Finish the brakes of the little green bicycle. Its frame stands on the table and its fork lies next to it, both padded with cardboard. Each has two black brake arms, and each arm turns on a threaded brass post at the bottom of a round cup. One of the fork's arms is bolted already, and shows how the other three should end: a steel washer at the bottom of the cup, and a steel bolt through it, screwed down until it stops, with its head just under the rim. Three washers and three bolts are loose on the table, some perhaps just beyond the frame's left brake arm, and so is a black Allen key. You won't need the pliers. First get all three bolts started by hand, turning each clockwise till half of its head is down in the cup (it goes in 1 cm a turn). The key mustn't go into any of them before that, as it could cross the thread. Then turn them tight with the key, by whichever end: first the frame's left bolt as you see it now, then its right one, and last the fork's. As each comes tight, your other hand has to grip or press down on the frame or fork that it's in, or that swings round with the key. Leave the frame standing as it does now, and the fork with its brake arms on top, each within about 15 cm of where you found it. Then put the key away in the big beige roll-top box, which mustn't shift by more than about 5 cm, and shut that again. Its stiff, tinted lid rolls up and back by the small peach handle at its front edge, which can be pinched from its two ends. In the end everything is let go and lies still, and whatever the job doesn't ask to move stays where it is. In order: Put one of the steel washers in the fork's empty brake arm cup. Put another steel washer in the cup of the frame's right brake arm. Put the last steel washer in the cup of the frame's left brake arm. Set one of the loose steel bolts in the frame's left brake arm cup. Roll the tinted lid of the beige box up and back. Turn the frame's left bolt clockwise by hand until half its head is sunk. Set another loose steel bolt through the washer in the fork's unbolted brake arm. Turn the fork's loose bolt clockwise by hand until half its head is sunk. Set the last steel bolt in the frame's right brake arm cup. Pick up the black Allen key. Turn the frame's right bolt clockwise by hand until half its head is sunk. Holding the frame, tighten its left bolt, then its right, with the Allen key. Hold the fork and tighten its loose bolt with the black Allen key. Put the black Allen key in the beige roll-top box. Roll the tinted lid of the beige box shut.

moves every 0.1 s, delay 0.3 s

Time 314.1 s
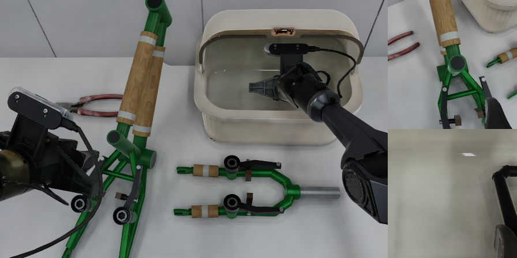C557 R540701406504582556600499495010 L450637332534572561587500451033

R498500500500500501517
R498500500500500501512
hold
hold
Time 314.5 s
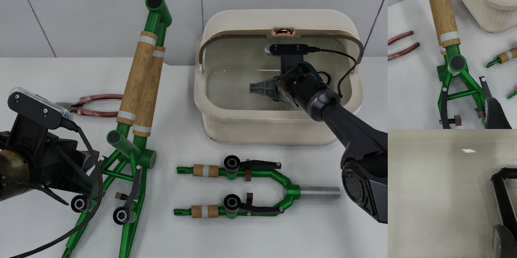C557 R540701406504583556600499495025 L450637332534572561587500451033

hold
hold
hold
hold
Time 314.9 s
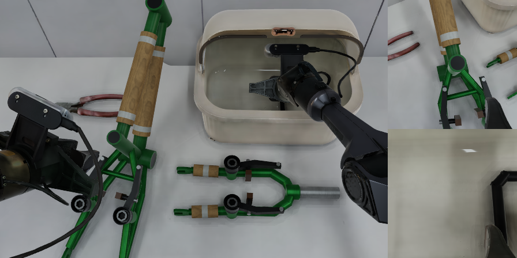C557 R540701406503583555600500495026 L450637332534572561587500451033

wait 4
R500492499505500500491
R500483498511500499491
R499476495513500500493
R496470495514499500500
R494469492512499500500
R495471489510499501500
R496474485506499501500
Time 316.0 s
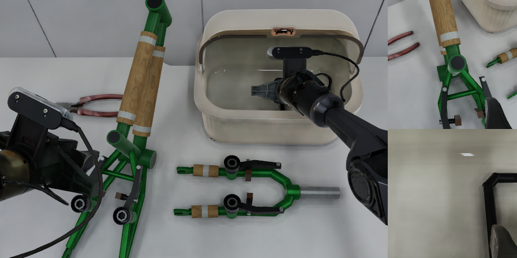C557 R541698404505578562600499494016 L450637332534572561587500451033

R496476483503499500500
R496477482
R496478481
R498479481
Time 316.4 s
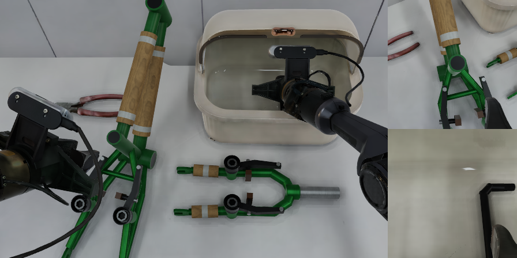C557 R541690401504572569600500494015 L450637332534572561587500451033

R500479481
R500479481
R500478481
R500471480
